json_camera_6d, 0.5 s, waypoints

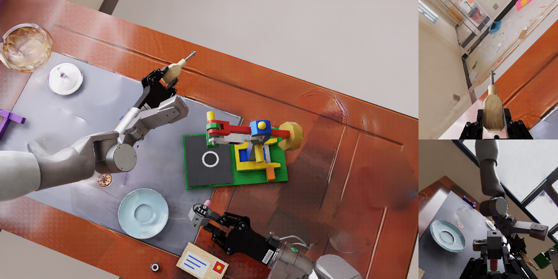R 6 169 945, -88 -46 13, 36 -81 -46, 22. L -98 -152 1119, 43 -72 55, 56 69 46, 30. Camera 1093, 0 -31 -95
{"right": {"position": [0.006, 0.169, 0.945], "rotation": [-0.317, 0.357, -0.879, 0.360, -0.812, -0.459], "gripper": 0.022}, "left": {"position": [-0.098, -0.152, 1.119], "rotation": [0.709, -0.112, -0.696, 0.561, 0.687, 0.462], "gripper": 0.030}}

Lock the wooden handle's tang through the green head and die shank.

{"right": {"position": [0.007, 0.162, 0.957], "rotation": [-0.089, -0.017, -0.996, 0.614, -0.788, -0.041], "gripper": 0.007}, "left": {"position": [-0.122, -0.050, 1.032], "rotation": [0.724, 0.552, -0.415, 0.116, 0.495, 0.861], "gripper": 0.016}}
